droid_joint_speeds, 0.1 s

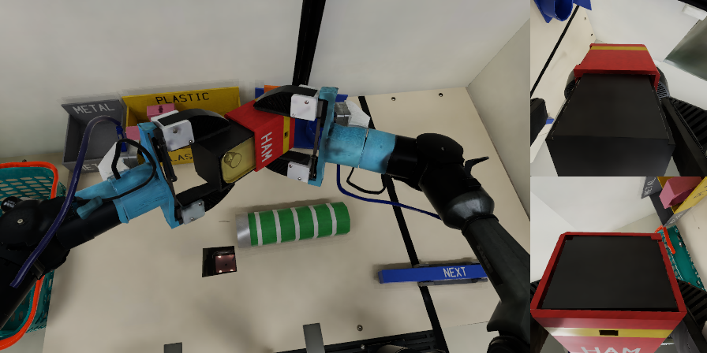R joints -2 90 -62 92 65 0, 382 -77 289, 42 90 -15, -40 4 -91, 76. L joints -23 82 -61 -87 40 -12, 338 -12 300, 45 -86 -24, 41 -4 91, 90. Camera 114 -36 706, 41 -7 -91, -13 -99 2

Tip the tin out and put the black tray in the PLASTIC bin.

[0.02, 0.00, 0.00, 0.00, 0.01, 0.03, 0.61, -0.02, -0.02, 0.01, -0.01, -0.05, -0.01, 0.45]
